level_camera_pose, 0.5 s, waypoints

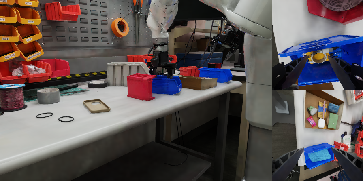R 475 78 1335, -27 94 21, -72 -34 61, 82. L 129 191 1112, 7 99 12, -85 0 53, 57. Camera 239, 0 20 98, 100 0 0
R619519584473594521428466561082 L532548528507599512415500553057

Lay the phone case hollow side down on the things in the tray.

R619519584473594521428466561083 L532528528507599512415500553060
